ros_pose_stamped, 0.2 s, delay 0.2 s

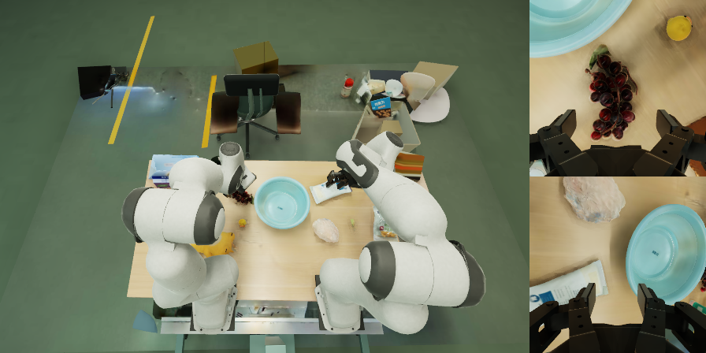R 377 -240 222, -3 37 -93, -5 93 37, 45. L 420 166 103, 0 1 -100, -76 65 1, 84. Camera -111 44 1237, 46 0 -89, -1 -100 0
right_pose: {position: {x: 0.3773, y: -0.2400, z: 0.2221}, orientation: {x: 0.027, y: -0.982, z: -0.189, w: 0.011}}
right_gripper: {position: 0.0452}
left_pose: {position: {x: 0.4199, y: 0.1657, z: 0.1027}, orientation: {x: -0.419, y: 0.908, z: 0.006, w: 0.003}}
left_gripper: {position: 0.0835}

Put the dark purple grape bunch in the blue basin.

right_gripper: {position: 0.0447}
left_pose: {position: {x: 0.4254, y: 0.1638, z: 0.0973}, orientation: {x: -0.419, y: 0.908, z: 0.002, w: 0.000}}
left_gripper: {position: 0.0838}
